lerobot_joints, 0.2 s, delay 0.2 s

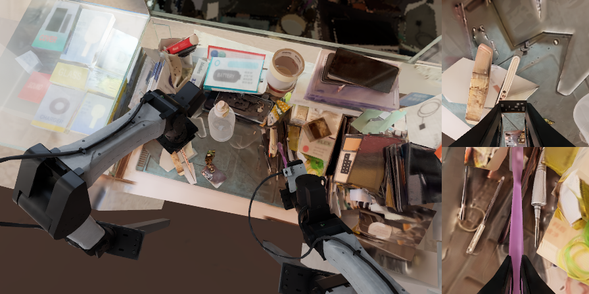R joints 26 81 23 3 8 -7, 277 -198 24, 57 13 -81, 46 -87 18, 10. L joints -26 111 81 -60 0 -81, 317 156 69, -1 0 -100, 82 -57 -1, 24. Camera 151 0 776, 24 5 -97, 20 -98 0
{"right_j1.pos": 26.3, "right_j2.pos": 81.1, "right_j3.pos": 23.2, "right_j4.pos": 2.7, "right_j5.pos": 8.1, "right_j6.pos": -7.0, "right_grip.pos": 10, "left_j1.pos": -25.8, "left_j2.pos": 110.9, "left_j3.pos": 80.6, "left_j4.pos": -60.4, "left_j5.pos": 0.2, "left_j6.pos": -81.1, "left_grip.pos": 24}

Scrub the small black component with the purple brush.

{"right_j1.pos": 28.3, "right_j2.pos": 69.7, "right_j3.pos": 32.7, "right_j4.pos": -17.7, "right_j5.pos": 7.9, "right_j6.pos": -7.0, "right_grip.pos": 0, "left_j1.pos": -25.8, "left_j2.pos": 110.9, "left_j3.pos": 80.6, "left_j4.pos": -60.4, "left_j5.pos": 0.2, "left_j6.pos": -81.1, "left_grip.pos": 19}
